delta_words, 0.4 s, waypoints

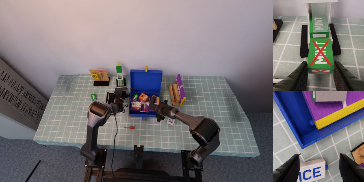R 153 971 402, 15 94 30, 38 -33 86, 50. L -142 1010 593, -2 50 86, 100 -1 3, 32. Camera 1053, -2 86 50, 100 2 0

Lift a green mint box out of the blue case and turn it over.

R left 24 up 8 away 12 tipnear 5 ccw 27 tipright 8 close 1 L tipaway 0 close 4
